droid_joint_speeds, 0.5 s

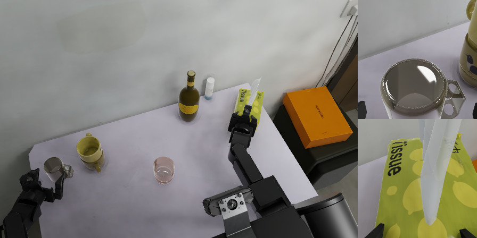R joints -16 7 4 -74 -7 -39 22, 536 -355 59, 74 -56 -37, -60 -80 1, 52. L joints 29 -50 -37 52 43 -38 10, 525 417 85, 81 -48 -33, -51 -86 -2, 92. Camera -65 179 1188, 50 -21 -84, -35 -94 2

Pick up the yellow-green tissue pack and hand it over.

[0.00, 0.00, 0.00, 0.00, 0.00, 0.00, 0.01, 1.00, 0.25, -0.10, -0.11, 0.36, -0.05, -0.56, -0.19, 0.00]
